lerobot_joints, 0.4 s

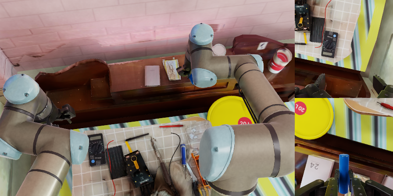R joints 89 -49 85 -127 -90 -19, 697 -194 79, 0 0 -100, -31 95 0, 18. L joints 73 -91 115 -114 -91 -31, 470 300 260, 0 0 -100, -26 97 0, 88. Camera 168 21 1267, 35 -3 -94, -7 -100 0
{"right_j1.pos": 88.5, "right_j2.pos": -48.8, "right_j3.pos": 85.4, "right_j4.pos": -127.4, "right_j5.pos": -90.5, "right_j6.pos": -19.1, "right_grip.pos": 21, "left_j1.pos": 73.2, "left_j2.pos": -90.9, "left_j3.pos": 114.7, "left_j4.pos": -114.4, "left_j5.pos": -90.6, "left_j6.pos": -31.2, "left_grip.pos": 100}

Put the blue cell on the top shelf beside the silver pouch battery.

{"right_j1.pos": 88.8, "right_j2.pos": -39.2, "right_j3.pos": 73.3, "right_j4.pos": -124.7, "right_j5.pos": -90.5, "right_j6.pos": -4.2, "right_grip.pos": 0, "left_j1.pos": 73.2, "left_j2.pos": -90.9, "left_j3.pos": 114.7, "left_j4.pos": -114.4, "left_j5.pos": -90.6, "left_j6.pos": -31.2, "left_grip.pos": 100}
